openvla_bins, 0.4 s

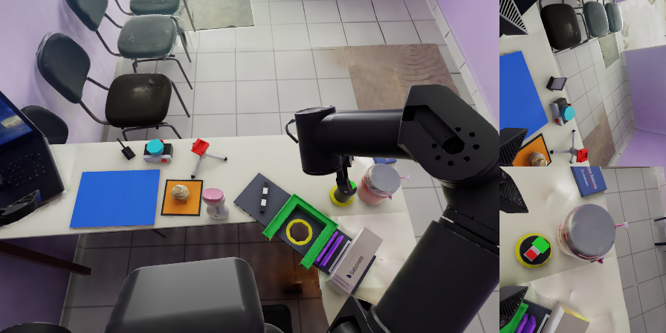R 276 23 837, 41 47 78, -18 88 -43, 85. L -520 40 696, 29 -42 86, 93 32 -16, 103. Camera 919, 0 -45 -89

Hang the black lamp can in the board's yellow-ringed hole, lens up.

121 129 130 125 128 125 211 128 128 128 128 128 128 255
